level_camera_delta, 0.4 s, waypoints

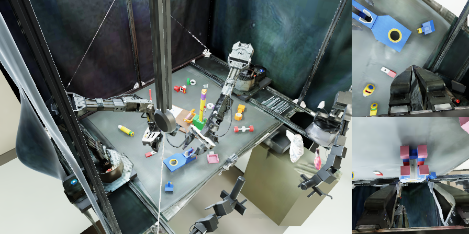R 55 959 728, -59 69 -42, 57 -1 -82, 54. L -86 879 681, 14 96 -25, -32 -19 -93, 0. Camera 1017, 0 71 71, 100 0 0

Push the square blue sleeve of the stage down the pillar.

R495519496502500499499 L500500500500500500500
